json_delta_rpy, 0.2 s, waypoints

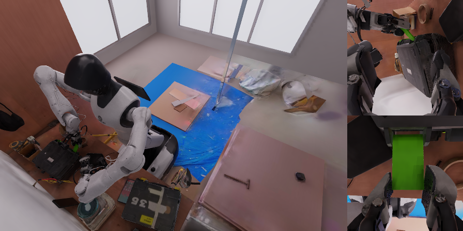R 292 -196 155, 26 2 -96, 6 -100 -1, 37. L 351 39 248, -55 -76 -35, 13 33 -93, 65. Camera 473 769 1278, -55 -34 -76, -53 85 0

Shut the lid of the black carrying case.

{"right": {"position": {"x": -0.9, "y": -0.1, "z": -14.6}, "rotation": {"roll": -0.2, "pitch": -0.6, "yaw": 0.0}, "grip": 0.15}, "left": {"position": {"x": 0.1, "y": -0.3, "z": 0.5}, "rotation": {"roll": -0.1, "pitch": -0.1, "yaw": -0.4}, "grip": 0.55}}
